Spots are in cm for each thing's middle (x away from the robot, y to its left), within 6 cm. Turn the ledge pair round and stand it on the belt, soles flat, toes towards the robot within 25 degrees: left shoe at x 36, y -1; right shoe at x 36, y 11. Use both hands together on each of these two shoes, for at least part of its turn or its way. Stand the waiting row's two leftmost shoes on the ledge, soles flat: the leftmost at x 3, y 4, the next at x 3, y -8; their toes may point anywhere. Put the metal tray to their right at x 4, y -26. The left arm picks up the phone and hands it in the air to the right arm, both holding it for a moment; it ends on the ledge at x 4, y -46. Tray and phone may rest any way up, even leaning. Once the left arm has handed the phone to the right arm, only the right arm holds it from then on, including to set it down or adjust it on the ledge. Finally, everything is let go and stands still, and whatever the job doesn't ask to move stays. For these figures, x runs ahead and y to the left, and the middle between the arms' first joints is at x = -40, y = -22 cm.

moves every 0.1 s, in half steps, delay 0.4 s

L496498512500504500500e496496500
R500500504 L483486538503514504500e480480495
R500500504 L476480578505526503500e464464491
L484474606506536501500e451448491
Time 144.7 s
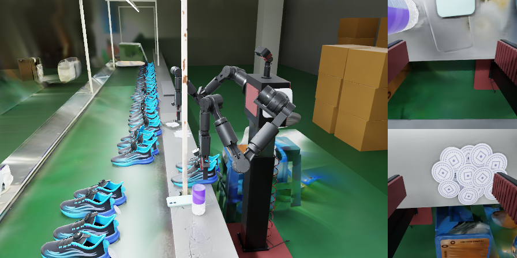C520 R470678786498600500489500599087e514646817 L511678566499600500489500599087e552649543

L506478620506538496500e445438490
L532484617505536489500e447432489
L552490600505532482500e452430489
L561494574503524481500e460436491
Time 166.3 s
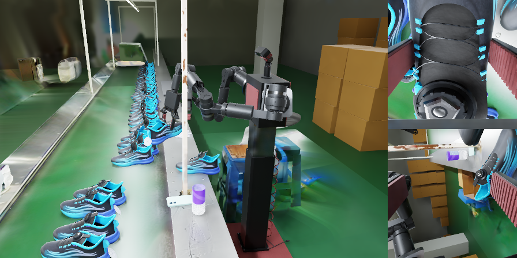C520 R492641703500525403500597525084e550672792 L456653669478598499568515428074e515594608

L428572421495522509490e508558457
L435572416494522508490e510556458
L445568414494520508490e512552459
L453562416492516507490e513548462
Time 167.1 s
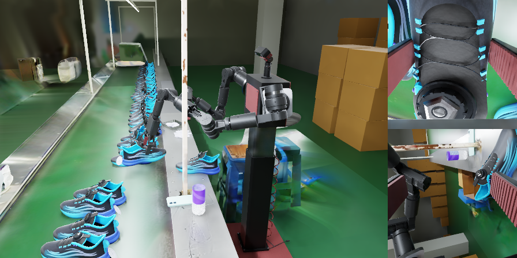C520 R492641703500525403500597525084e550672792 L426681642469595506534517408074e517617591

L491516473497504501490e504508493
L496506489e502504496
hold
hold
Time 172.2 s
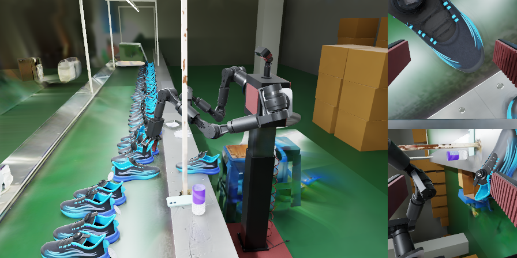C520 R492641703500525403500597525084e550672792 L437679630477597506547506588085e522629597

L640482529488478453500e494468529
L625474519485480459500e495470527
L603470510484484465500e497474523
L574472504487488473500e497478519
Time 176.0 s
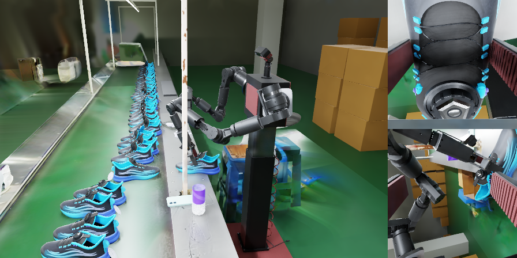C520 R492641703500525403500597525084e550672792 L505698644542591495511500599076e526635600

L488446541502534501490e476430548
L485452551499536502490e480422562
L485452548499536502490
L492472529499522502490
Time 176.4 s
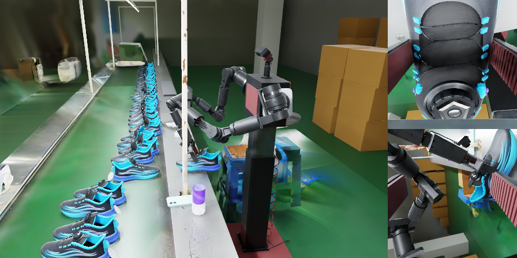C520 R492641703500525403500597525084e550672792 L505691644542590494514500599076e525632602

L497490510
hold
hold
hold
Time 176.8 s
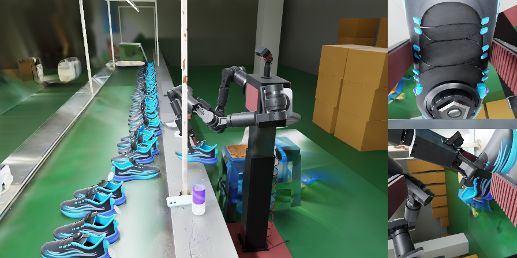C520 R492641703500525403500597525084e550672792 L503682653539591485538499593076e522619612

L499496502500504500490e500496504
L497486505502516501490e499486511
L495472509504530502490e498474517
L494460512503542504490e499462524
L492450516502552505490e502452532
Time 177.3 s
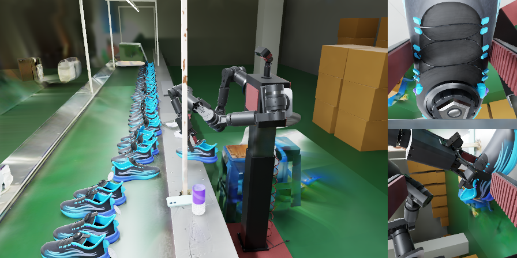C520 R492641703500525403500597525084e550672792 L503681654539591484540499592076e522616615

L492444516500558504490e504448536
L492440516499560502490e506446537
L493440514497556501490e509446536
L493444510495550502490e510450530
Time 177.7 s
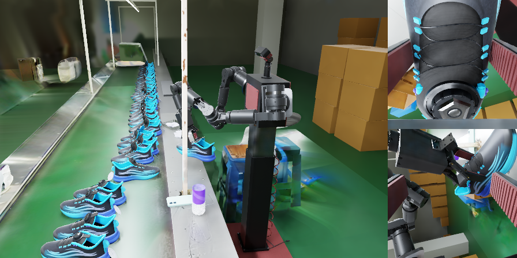C520 R492641703500525403500597525084e550672792 L501675655533592477561498579076e522611618

L494452508495544502490e510458525
L495464506495534502490e508468520
L496478503497518501490e507480513
L497490501497506501490e504492506
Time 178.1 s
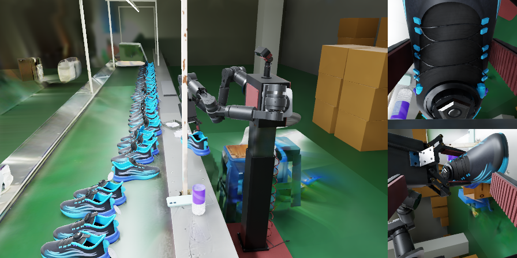C520 R492641703500525403500597525084e550672792 L500664658520592466588498547076e523601625

hold
hold
hold
hold
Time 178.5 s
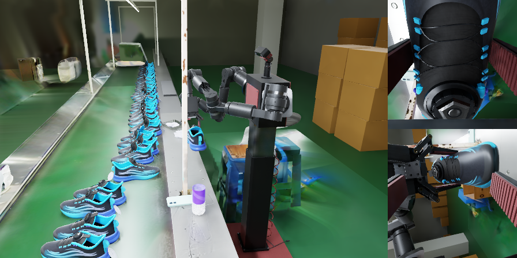C520 R492641703500525403500597525084e550672792 L499658659512591460596499528076e524596628

R498502499e496498500
R495504497500496500500e487496498
R489506490500490500500e476492495
R483510485500486500500e465488489
R481514479498484499500e458484485
R481516475497480501500e454480485
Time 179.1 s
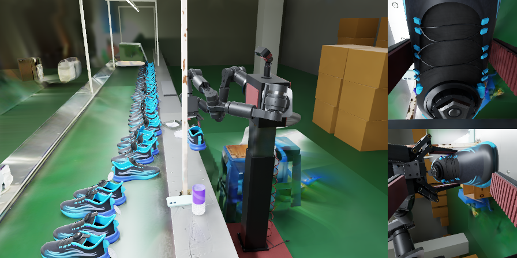C520 R492641703501524403500597524084e550672791 L499658659512591459596500528076e524595629

R480518472500478500500e446474484
R482522469500476500500e438468480
R487522469502474501500e437464479
R491524469503472499500e435458478
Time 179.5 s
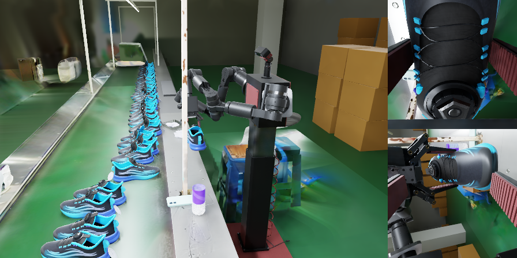C520 R488644699512523404496597523084e541668789 L499658659512591459596500528075e525595629

R492524471502470501500e433454477
R495524475502472501500e437450479
R499520479503474499500e440448481
R503518486503474499500e445446481
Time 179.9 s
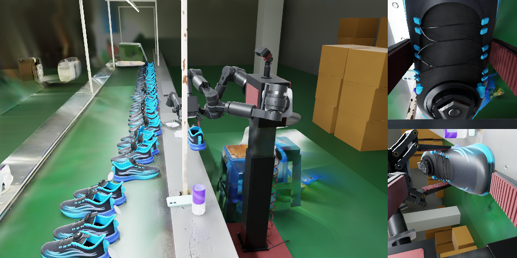C520 R486648693527524407491597523084e531663785 L499658659512591459596500528075e525595629

R504516493503476499500e446446482
R504514497504478497500e454448484
R504510500504482497500e460450486
R504506502503484499500e467458490
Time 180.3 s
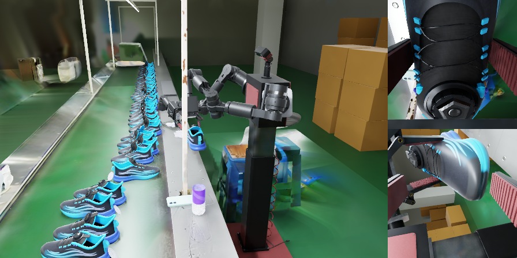C520 R485654689547526416485597521084e518652781 L499658659512591459596500528075e525595629

R504506506503488499500e473464491
R502504505503492499500e481474493
Re488484496
Re494492499
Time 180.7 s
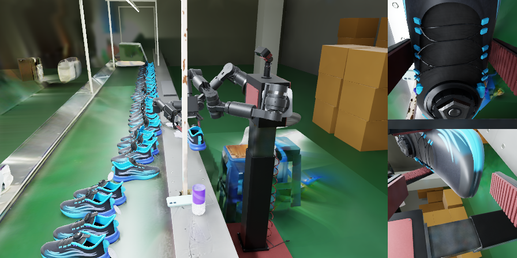C520 R487656688558527423483596520084e510643778 L499658659512591459596500528075e525595629

hold
hold
hold
hold
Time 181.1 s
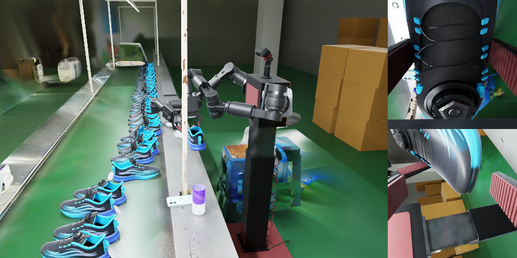C520 R487657689561527426482596521084e507639777 L499658659512591459596500528075e525595629

R506506492500498500487
R514512485500498500487
R516514481499500497490
R516516481
R518518482 Le495488493
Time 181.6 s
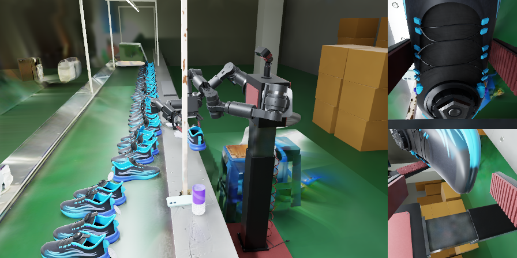C520 R487657689561527426482596521084e507639777 L499658659512591459596500528075e525595629

R519516480 Le494484490
R512512486
R512508486500498500489
R516508481500498500489
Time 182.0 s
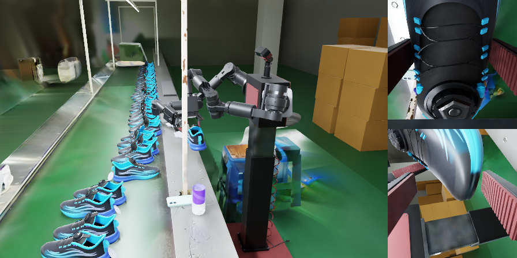C520 R490660685562527426483596521070e509641775 L500658659512590459596499527075e524595629

R516506481500500500491
R510502489500500500460
R504500496500500500460
R501500498500500500460
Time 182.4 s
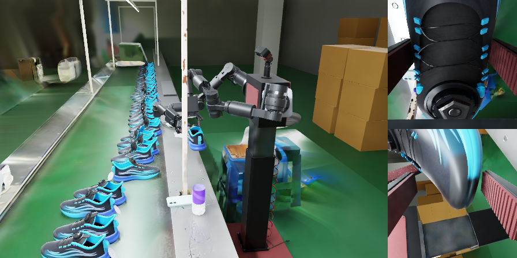C520 R493663682562527427483596521060e511643774 L500658659512590459596499527075e524593628

R501498498497500501460
R501498498497500501460
R501498498500500500460
R497486496500514500490 L485490499502516501490
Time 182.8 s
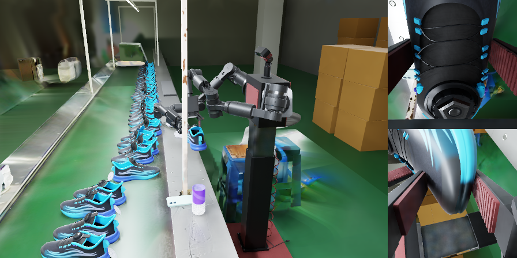C520 R494664681562528427483596522048e512644774 L500658659513590458596499527075e524593628

R495476497500530500490 L470480494502530501490
R495472497496536503490 L462474494502534501490e491468487
R496474496496536504490 L462474496502534501490e492464485
R496474494496536503490 L461472498501534503490
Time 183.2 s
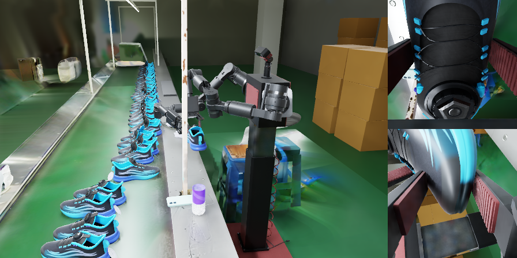C520 R494663681561528425484596522048e514646774 L500657658512590458597499525075e524593628

R496474494498536504490 L462474499501534503490
R498474495498536504490 L463474502502534501490
R496474494499536502490 L462474503502534501490
R496474494499534502490 L463474506502534501490
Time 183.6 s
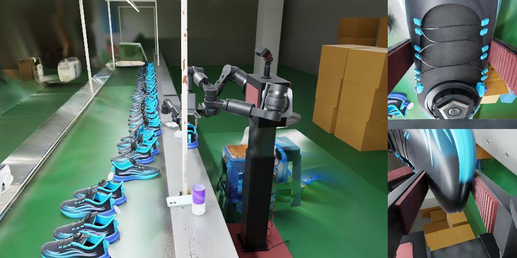C520 R492658680540527412490596526047e528659779 L492652656501590457600499500075e522588625

R497474496498534504490 L464474509502536501490
R501484498498520504540e544516511 L478486507501520503490
R504496497499506502540e512506515 L493496505
R504500497500500500537 L500502504e500488500
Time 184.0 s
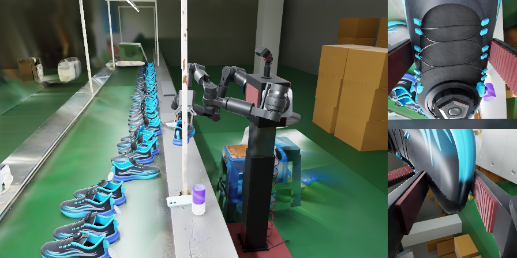C520 R490652679515527405498596527047e543668779 L484647656490590458597498474075e521585623

R500500500500500500519
hold
hold
hold
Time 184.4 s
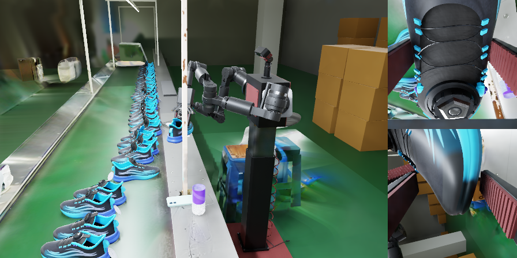C520 R490649678503526404499596526074e551671779 L481644658484591461593500462075e521583621

hold
R500482527 L500484500
R498466553 L500466500
R497460563 L500456500
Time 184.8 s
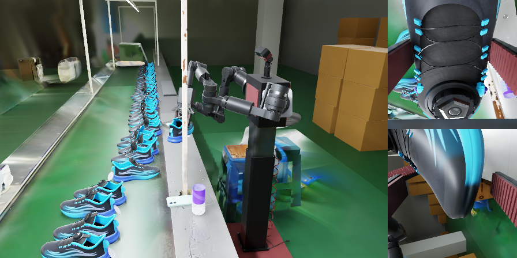C520 R490649678504526404499596526085e551671780 L481645658484591461592500462075e521581621

R496460565 L500456500
R496476538e480496526 L499474502
R496494512 L499492502
hold
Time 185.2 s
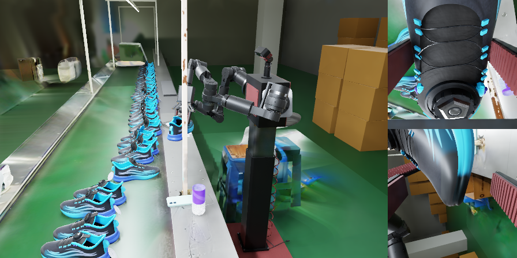C520 R490645684504526404500597526085e548670782 L481640658484591461593500462075e521579622

hold
hold
L496502498501502498490e498502499
L486510493502508496490e492514489
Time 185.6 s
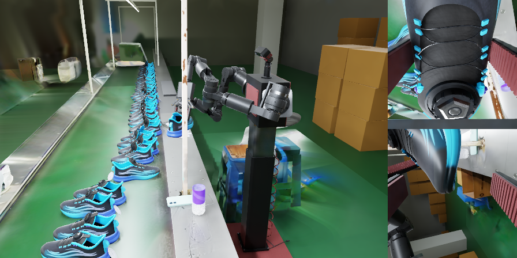C520 R490641691504526404499597526085e545670786 L481636658484591461593500463075e522577622

L471522486504516493490e483530476
L460532477506522492490e477544461
L447538468511526492490e473558448
L435544456511528492490e472570436
L427548441512528495490e477578430
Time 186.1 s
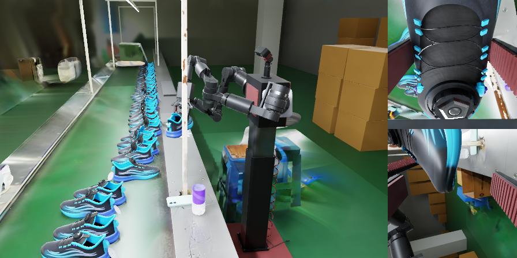C520 R490641691504526404499597526085e545670786 L479637657484591463591499458075e521578621

L422548424513526497490e481584423
L419546407511522501490e488586418
L421544390509516505490e496584419
L428542376506512505490e504582421
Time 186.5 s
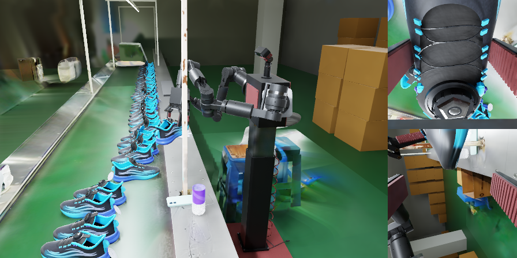C520 R490641691504526404499597526085e545670786 L467644650482594472579497439075e516590611

L439538368504508506490e510574427
L451532372499504506490e513562435
L463524383e514550446
L475518407498500504490e514538460
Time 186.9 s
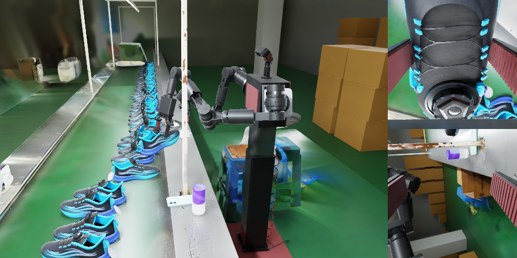C520 R490641691504526404499597526085e545670786 L450653631477596482567502426075e514607595

L487510442e509524473
L496504478e505510487
L499502497
hold
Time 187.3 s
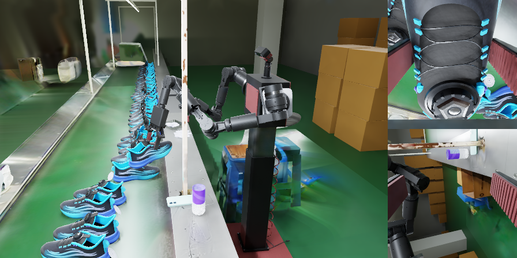C520 R490641691504526404499597526085e545670786 L440659604473594482564504423075e517619583

hold
hold
hold
L496502500502502501490e503504499
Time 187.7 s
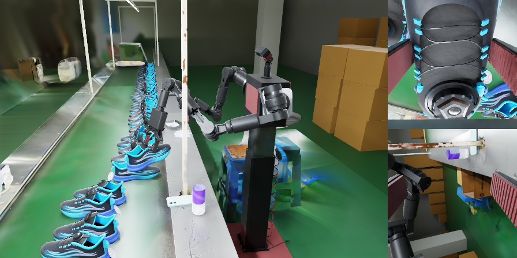C520 R490641691504526404499597526085e545670786 L440660602472594482564504423075e517621581

L485512503501508503490e505514503
L472524506503514504490e509524509
L462536505503520504490e513532513
L454548502502524505490e517540515
L453560496499526506490e522546518
L456568489497526505490e524548519
L461574485496526504490e525548522
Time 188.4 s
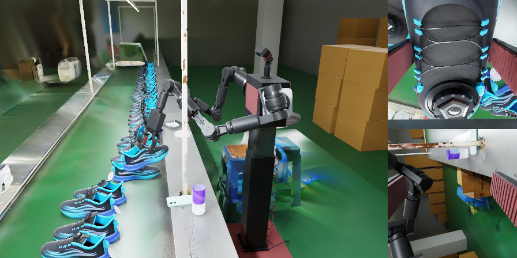C520 R490641691504526404499597526085e545670786 L435662602468594485557507418075e519624581

L467578481494526504490e528546521
L477578479493522501490e526542520
L486570479491518500490e523534516
L494556481491514500490e521528513
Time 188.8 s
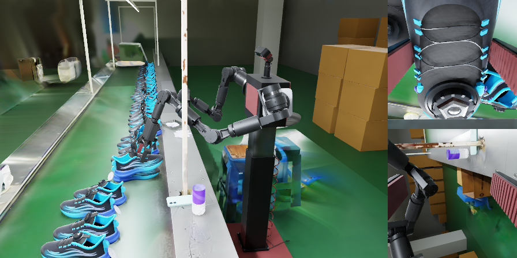C520 R490641691504526404499597526085e545670786 L424675600461592491536507407075e523634585

L496534489496510500490e513518509
L499516497e505508503
hold
hold
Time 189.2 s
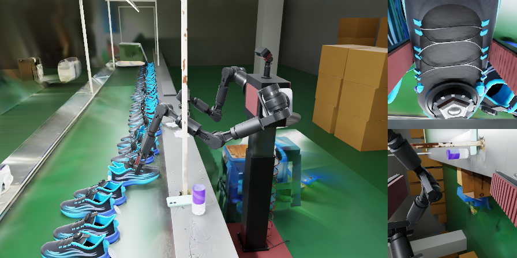C520 R490641691504526404499597526085e545670786 L421688595460591491523501403075e528640588

hold
hold
L500512500
L500524500
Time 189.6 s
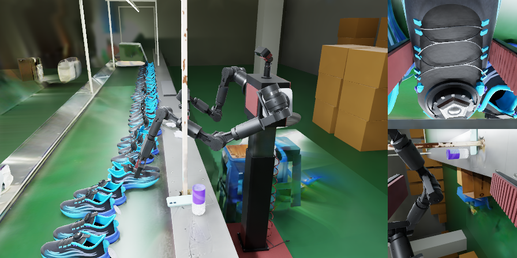C520 R490641691504526404499597526085e545670786 L421692595460591492520500402075e529642589

L500530500
L501530498
L501522498e505506480
L501516498e504504479
L501508498500500500514
L501504498500498500512
